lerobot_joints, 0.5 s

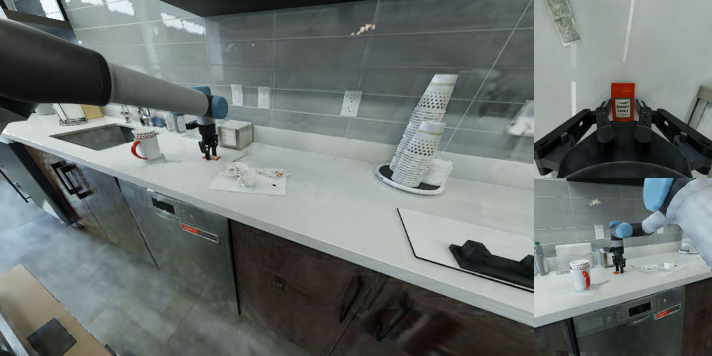R joints -182 -45 60 -106 -90 -100, 784 112 16, 0 -1 -100, 99 15 0, 49. Camera 156 -452 364, 79 33 -51, 40 -92 3
{"j1.pos": -181.6, "j2.pos": -44.7, "j3.pos": 60.3, "j4.pos": -106.0, "j5.pos": -90.2, "j6.pos": -100.2, "grip.pos": 58}

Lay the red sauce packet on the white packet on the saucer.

{"j1.pos": -181.6, "j2.pos": -44.7, "j3.pos": 60.4, "j4.pos": -106.0, "j5.pos": -90.2, "j6.pos": -100.2, "grip.pos": 11}
